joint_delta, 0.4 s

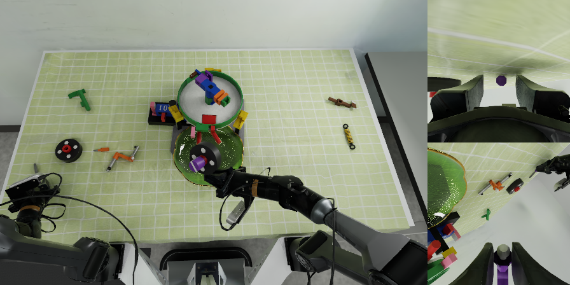R joints 35 72 -27 -71 -33 -90, 200 -18 178, 34 84 -42, -62 54 58, 15. L joints 72 111 -24 51 -52 -10, 233 551 17, 76 33 -57, -41 91 -2, 40. Camera -3 1 868, 41 -4 -91, -4 -100 3

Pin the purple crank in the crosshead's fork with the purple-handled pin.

R500500500500500500485 L477528478468486518501
